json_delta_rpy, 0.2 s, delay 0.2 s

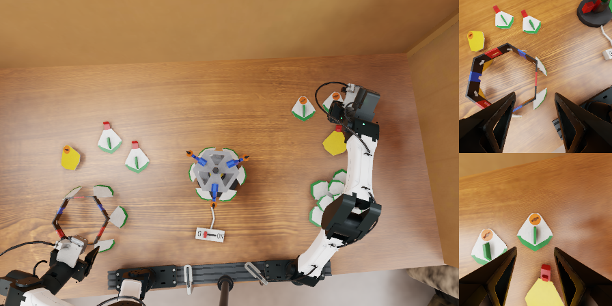R 536 -430 76, 48 -12 -87, -24 -97 0, 56. L 133 393 148, 51 -27 -82, -46 -89 0, 60. Camera 271 -28 1115, 12 -2 -99, -4 -100 1

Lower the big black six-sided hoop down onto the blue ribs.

{"left": {"position": {"x": 6.9, "y": -6.6, "z": -15.2}, "rotation": {"roll": 0.1, "pitch": 0.8, "yaw": -0.6}, "grip": 0.54}}
